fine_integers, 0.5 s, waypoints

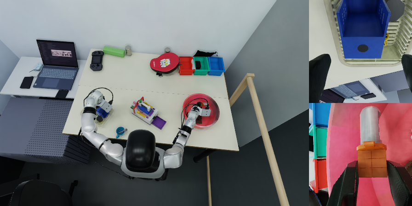R 419 -352 72, 74 -45 -51, -57 -1 -82, 29. L 327 328 137, 12 22 -97, -90 44 -1, 73. Camera -127 -45 1083, 47 1 -88, 6 -100 2
41917,-35219,7183,-15290,19328,-13157,2898,32710,32848,13733,-15420,24716,1881,7305

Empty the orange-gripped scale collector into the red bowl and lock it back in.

42445,-34823,7888,-15328,18941,-13166,1570,32714,32904,13741,-15523,24781,1738,7320
